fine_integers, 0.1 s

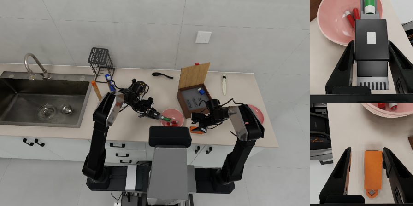R 270 -191 94, 6 58 -81, 99 -11 0, 40. L 319 50 140, -21 -79 -58, -94 32 -11, 37. Camera -172 47 1051, 53 0 -85, 2 -100 2
26971,-19087,9406,-19786,-17692,-6322,3956,31924,4988,13972,12883,-19124,7888,3713

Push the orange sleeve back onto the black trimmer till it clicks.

27233,-20690,8397,-19616,-17421,-6613,5016,31904,4991,13961,12881,-19117,7884,0
